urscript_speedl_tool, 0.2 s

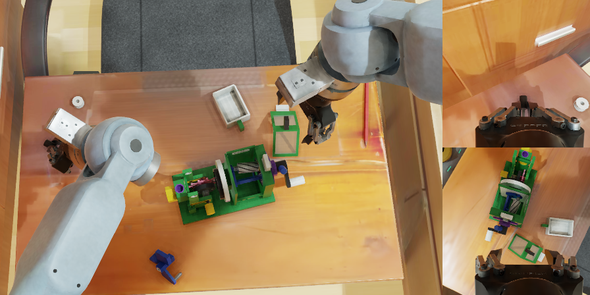R 115 943 350, -17 99 1, -50 -9 86, 72. L -311 1088 357, -55 78 28, 45 0 89, 13. Camera 1099, 0 95 31, 100 0 0

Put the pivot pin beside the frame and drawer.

speedl(in_tool([0.000, 0.000, 0.000, 0.00, 0.00, 0.00]), a=5) # right
rq_move(78) # right
speedl(in_tool([0.022, -0.002, -0.027, 0.00, 0.00, 0.00]), a=5) # left
rq_move(251) # left
